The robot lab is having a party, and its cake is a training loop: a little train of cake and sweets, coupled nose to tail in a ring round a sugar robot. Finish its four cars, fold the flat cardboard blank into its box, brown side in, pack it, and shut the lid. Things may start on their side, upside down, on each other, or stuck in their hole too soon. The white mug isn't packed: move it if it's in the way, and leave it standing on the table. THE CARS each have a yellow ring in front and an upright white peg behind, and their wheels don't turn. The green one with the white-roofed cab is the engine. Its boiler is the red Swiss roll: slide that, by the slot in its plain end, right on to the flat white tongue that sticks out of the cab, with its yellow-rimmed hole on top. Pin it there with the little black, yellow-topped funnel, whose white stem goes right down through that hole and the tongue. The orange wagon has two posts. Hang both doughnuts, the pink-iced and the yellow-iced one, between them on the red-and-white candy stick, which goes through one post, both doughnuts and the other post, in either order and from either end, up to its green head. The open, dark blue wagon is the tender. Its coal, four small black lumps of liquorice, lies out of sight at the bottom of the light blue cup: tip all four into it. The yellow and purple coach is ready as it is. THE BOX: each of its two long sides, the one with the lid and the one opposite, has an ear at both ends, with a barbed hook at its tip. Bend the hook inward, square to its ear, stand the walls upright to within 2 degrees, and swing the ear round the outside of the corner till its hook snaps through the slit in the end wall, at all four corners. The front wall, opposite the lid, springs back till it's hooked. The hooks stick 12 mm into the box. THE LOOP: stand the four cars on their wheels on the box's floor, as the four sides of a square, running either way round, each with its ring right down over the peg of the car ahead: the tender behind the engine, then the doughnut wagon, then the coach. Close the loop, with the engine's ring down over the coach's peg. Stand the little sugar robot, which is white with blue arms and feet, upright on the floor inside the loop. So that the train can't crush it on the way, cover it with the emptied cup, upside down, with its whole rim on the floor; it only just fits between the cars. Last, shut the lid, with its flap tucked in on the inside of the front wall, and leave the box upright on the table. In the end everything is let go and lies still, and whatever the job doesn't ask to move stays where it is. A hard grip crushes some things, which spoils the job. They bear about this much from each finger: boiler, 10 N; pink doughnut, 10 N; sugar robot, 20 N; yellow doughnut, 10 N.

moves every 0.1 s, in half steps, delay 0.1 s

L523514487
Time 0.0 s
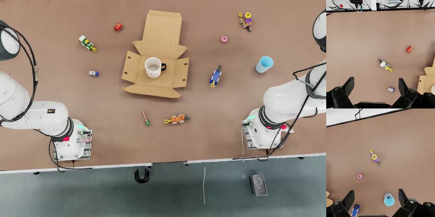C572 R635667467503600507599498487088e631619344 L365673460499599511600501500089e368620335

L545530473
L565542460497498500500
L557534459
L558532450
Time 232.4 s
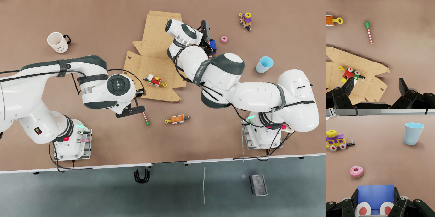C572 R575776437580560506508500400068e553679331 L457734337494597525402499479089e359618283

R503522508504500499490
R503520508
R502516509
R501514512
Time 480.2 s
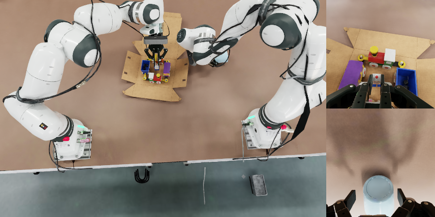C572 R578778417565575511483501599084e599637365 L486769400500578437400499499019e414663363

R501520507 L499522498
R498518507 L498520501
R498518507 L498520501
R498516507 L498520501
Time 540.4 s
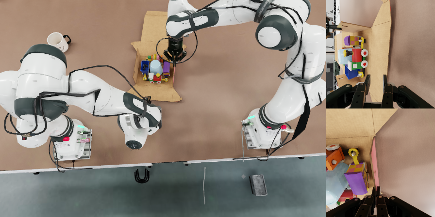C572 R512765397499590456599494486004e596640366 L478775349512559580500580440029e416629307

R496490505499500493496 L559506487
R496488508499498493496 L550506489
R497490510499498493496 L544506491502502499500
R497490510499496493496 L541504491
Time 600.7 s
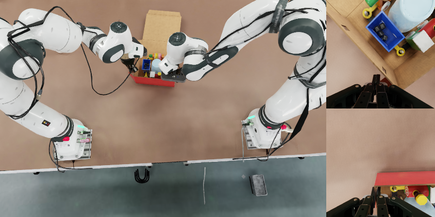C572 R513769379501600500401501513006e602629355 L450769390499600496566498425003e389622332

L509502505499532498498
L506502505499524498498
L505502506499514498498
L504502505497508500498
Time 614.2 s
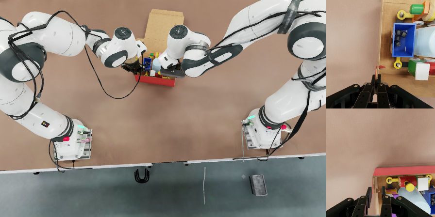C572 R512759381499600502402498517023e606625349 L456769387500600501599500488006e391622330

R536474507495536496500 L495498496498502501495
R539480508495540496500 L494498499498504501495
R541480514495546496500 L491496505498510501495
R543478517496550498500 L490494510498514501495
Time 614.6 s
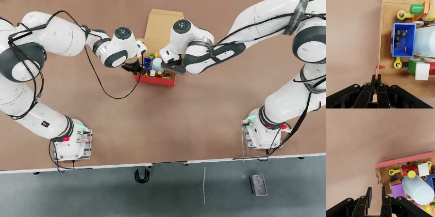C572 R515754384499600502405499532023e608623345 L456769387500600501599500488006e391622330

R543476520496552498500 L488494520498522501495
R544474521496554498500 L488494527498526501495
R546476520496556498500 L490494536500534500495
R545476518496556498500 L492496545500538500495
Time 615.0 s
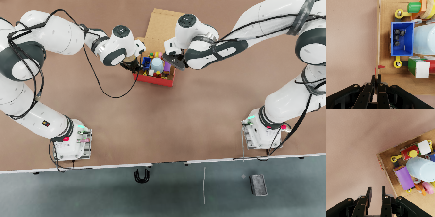C572 R520753389499600502417499555023e610621343 L454769389500600500598500479006e390622331

R545478518496556498500 L495498552498544501495
R543478517494556499500 L500500558498548501495
R543478517494556499500 L507502565498550501495
R542478518494556499500 L513504569500552500495
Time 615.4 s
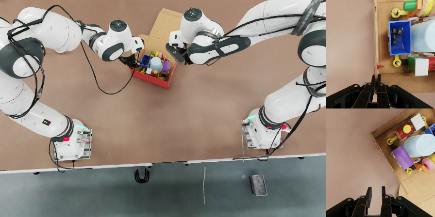C572 R527751395500600502439498579023e612620340 L450768395500600500590500457006e389623333

R542480518494556499500 L520504571500552500495
R541480517494556499500 L524506570500552500494
R541482517494554499500 L527504570500552500494
R541482517494554499500 L530504571500552500495
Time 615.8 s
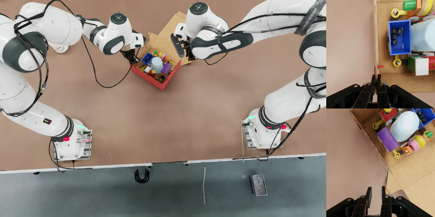C572 R532749401500600502464498593023e613619339 L450768404500600500577500436006e389625338

R539482515494556499500 L534504570500552500494
R539482515496556501500 L537504570500552500494
R538482513496556501500 L540506568500552500494
R538482513494556502500 L543506568500552500494
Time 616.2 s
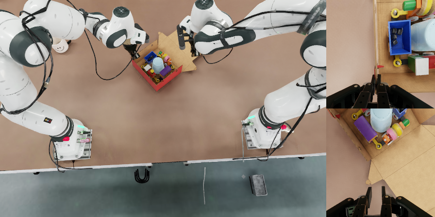C572 R538748407501600502491498600023e615619338 L453768413500600500558499418006e390628344

R538482516494556502500 L546506566500552500494
R538484516493556501500 L549506563500552500495
R538484516493556501500 L551508559500552500495
R535486516494554502500 L553508558500552500495
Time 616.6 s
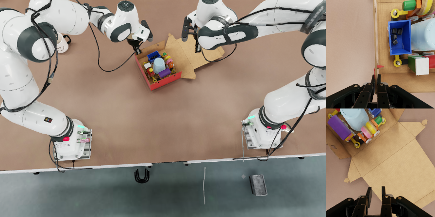C572 R544747412501600502520498598023e616619338 L458767420501600500535500406006e391632349

R532484515494554502500 L556508556500550500494
R532484515494554502500 L556508553498550501495
R532484515494556502500 L559508550498550501494
R531484517494556502500 L560508547498552501494
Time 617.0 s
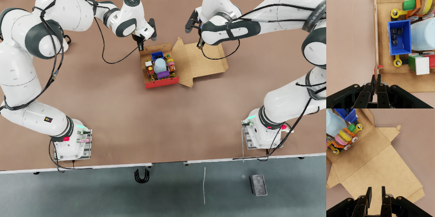C572 R550746417501600503547497588023e617618338 L465767427501600500510500401006e393637355

R531486517494556502500 L563510545500552500495
R529486518492556503500 L565510541500552500495
R529486518492554503500 L567510537500550503494
R528488519492554503500 L567510531500550503495
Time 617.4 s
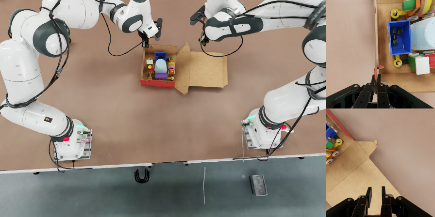C572 R556746422501600503570497571023e618618339 L472767432501600500484500401006e396643359

R526488520492554503500 L569512527500552503494
R524490522492556503500 L572512525500552503495
R523498523492556503500 L572512520500552503495
R521506524492556503500 L572512518500550503494
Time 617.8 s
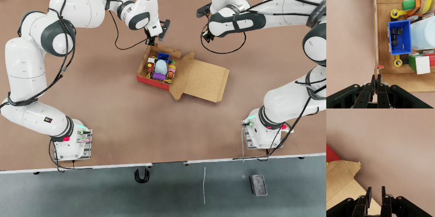C572 R562746427501600503587497549023e619618339 L481767434501600500460500408006e399648363

R509506515492538503500 L573512512500550503494
R498506507492520503500 L571512510500552503495
R488506501492508503500 L571514506501552502495
R483506498492504503500 L570514502501552502495
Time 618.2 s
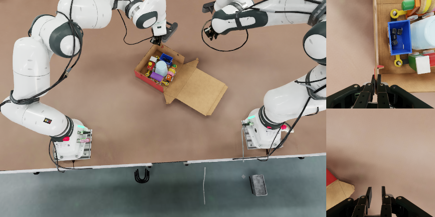C572 R566746429501600503595498531023e620618340 L489767435501600499440500420006e403654365

R483506498492502503500 L566514497500550503495
R483506498492502503500 L564514494501550504494
R483506498492500503500 L559514492501548504494
R483504498492500503500 L555514493502544503494
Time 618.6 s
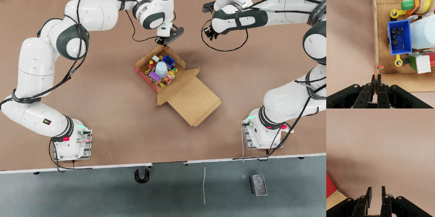C572 R566746429501600502595498530023e620619341 L500767433502600499420501440006e408659365

R488502497 L542514495501534504494
R490500497 L533514497501528504494
R495498496 L526514498501524504494
R500496497 L523512497502522503494
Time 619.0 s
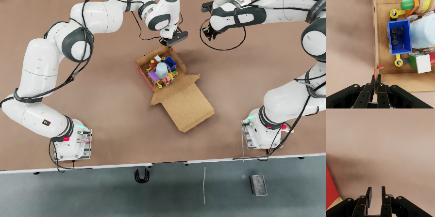C572 R564747430500600499596500529023e620619343 L506767431501600499411501454006e411663365

R503496498 L517512499502518503494
R504496499 L516514501501518504494
R504496499 L517514499501518504494
R504496499 L516516501501516504494
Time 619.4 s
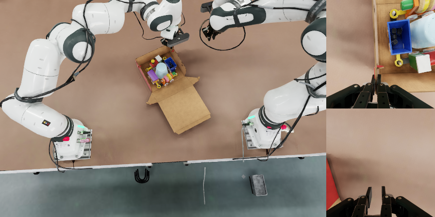C572 R563747429500600499595501530023e620619343 L508767429502600499408501461006e412664365

R504496499 L516516501502512503494
R504496499 L511516501502510503494
R504496499 L508516504502508503494
R504496499 L506518505502508503494
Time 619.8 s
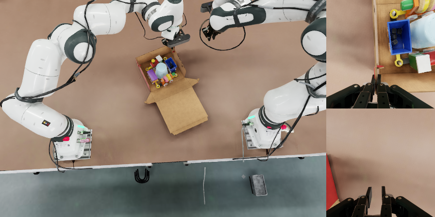C572 R563747429500600499595501530023e620619343 L510767428502600499406501465006e413665365

R504496499 L505518506502506503494
R504498499 L505518506502506503494
R504498499 L505518506502506503494
R504498499 L503516508502504503494
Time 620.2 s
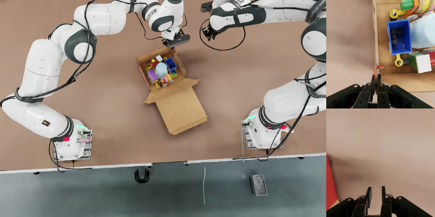C572 R563747429500600499595501530023e620619343 L510767428502600499406501467006e413665365

R504498499 L502514506
R504500499 L501510507
R503500498 L499506506
R503502498 L498502504
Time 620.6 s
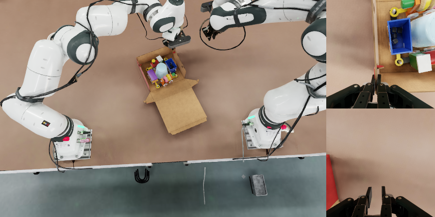C572 R563746429500600499595500530023e620619343 L511769429501600499405500468006e414667365

R503502498 L498502504
R503502498 L498502504
L497502502
L497502502
L497502502
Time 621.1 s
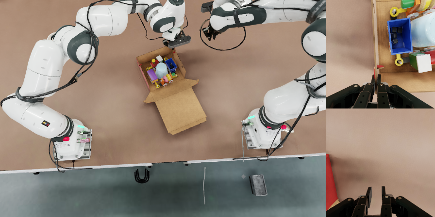C572 R564746429500600499595500530023e620619343 L511769429500600499405500468006e414667365

L497502502
L497502502
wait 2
R498502501501500502506 L497502502501500502518
R498500501501500502506 L497502502501500502518
R498500501501500502506 L497502502501500502518
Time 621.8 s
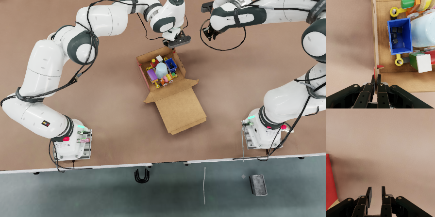C572 R564746429500600499595500530026e620619342 L511769429500600500405500469012e414667365

L504498495497498500506
L507496489
L507496489
L507496489
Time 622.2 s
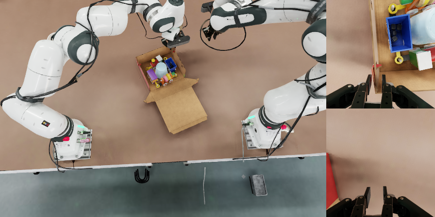C572 R564746429500600499595501530029e620619342 L510770430499600501405500469024e415667365

L507496489
L507496489
L505496491
L504498492
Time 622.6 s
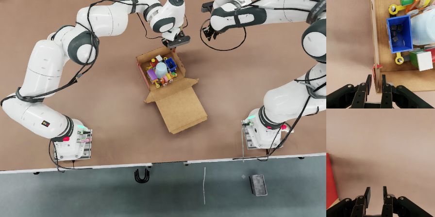C572 R564746429499600500595501530029e620619342 L510769430500600501405500469024e415667365

L501470492
L501440492
L499430496
L482428481500484500500
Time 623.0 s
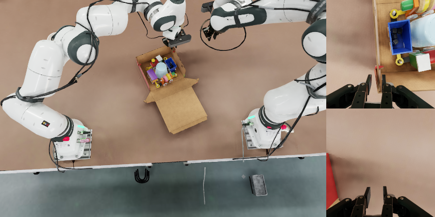C572 R564746429499600500595501530029e620619342 L511767429500600499405500468024e415667365

L467434467500468500500
L450452452501458502500
L436466443500452503500
L429474441500450503500
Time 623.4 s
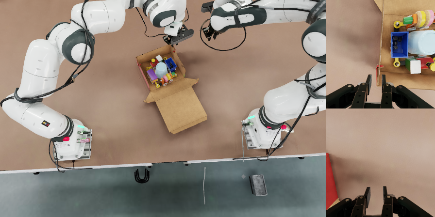C572 R564746429499600500595501530029e620619342 L511757426501600499411500454024e413660362

L425480442501450502500
L423482443502448503500
L420480443504448502500
L420480443504448502500
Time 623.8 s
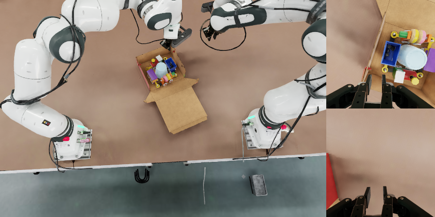C572 R564746429499600500595501530029e620619342 L506754418501600498426499432024e408650358

L421478444504448502500
L421478444504448502500
L423478446504448502500
L423478446504448502500
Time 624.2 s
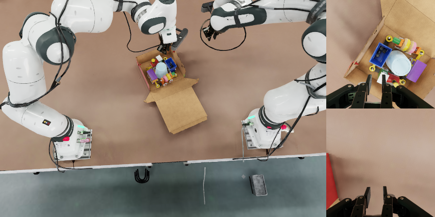C572 R564746429499600500595501530029e620619342 L499751410500600498447498415024e404641352

L423480446504448502500
R472506499 L428482452506452501500
R440510498500496500500 L433484459504458499500
R412516497 L436486463504462499500
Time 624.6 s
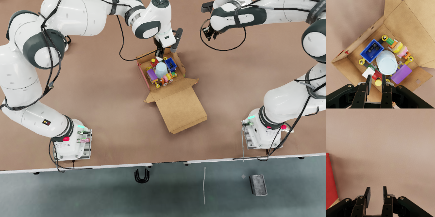C572 R564746429499600500595501530029e620619342 L494748404500600498467498405024e400634346

R417516501 L446490473504472499500
R411524509499498498500 L448490475504472499500
R408530515499498496500 L449490474504472499500
R399534520499496496500 L447488470504468499500
